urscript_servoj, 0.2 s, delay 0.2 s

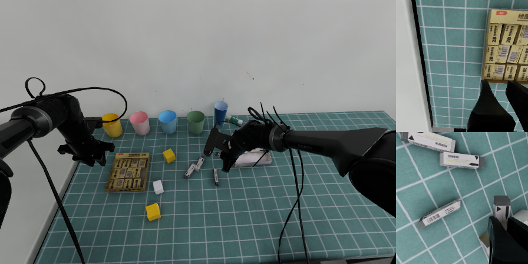R joints 34 115 -74 -8 31 -30, 389 -65 60, 34 13 -93, 88 -38 28, 14. L joints 8 100 -74 1 66 5, 336 352 122, 0 1 -100, 4 -100 -1, 28. Camera 25 49 603, 66 -3 -75, -3 -100 1
servoj([0.5884, 2.0081, -1.2877, -0.1466, 0.5340, -0.5215]) # right
rq_move(220) # right
servoj([0.1419, 1.7392, -1.2971, 0.0223, 1.1561, 0.0847]) # left
rq_move(183) # left

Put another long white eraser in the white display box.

servoj([0.4669, 1.9579, -1.1928, 0.0964, 0.4344, -1.1735]) # right
rq_move(237) # right
rq_move(185) # left
